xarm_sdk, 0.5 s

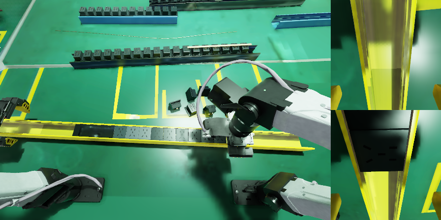R 173 -216 77, 0 -22 -98, 100 -3 1, 94. L 195 506 78, 0 0 -100, 100 -4 0, 94. Camera 55 3 552, 39 1 -92, 2 -100 -1
right.set_servo_cartesian([172.8, -216.0, 76.8, 179.3, 12.7, 88.1])
right.set_gripper_position(850)
left.set_servo_cartesian([194.6, 506.4, 77.7, 180.0, -0.1, 87.7])
left.set_gripper_position(850)

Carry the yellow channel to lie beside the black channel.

right.set_servo_cartesian([169.4, -219.8, 47.6, 180.8, 13.8, 88.5])
left.set_servo_cartesian([192.6, 504.5, 47.6, 180.3, 0.7, 87.8])
